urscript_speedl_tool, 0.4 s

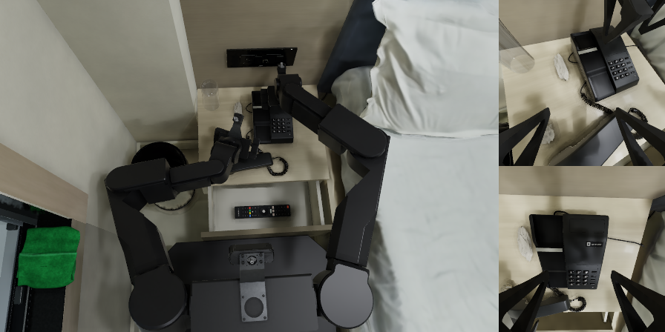R 152 1069 569, 0 99 13, 100 -1 8, 95. L 20 1085 451, 30 74 61, 94 -12 -32, 99. Camera 1548, 4 95 31, 100 -4 0

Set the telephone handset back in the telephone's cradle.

speedl(in_tool([0.002, 0.000, -0.001, 0.00, 0.00, 0.00]), a=5) # right
rq_move(11) # right
speedl(in_tool([-0.005, -0.007, -0.028, 0.10, 0.05, 0.18]), a=5) # left
rq_move(0) # left
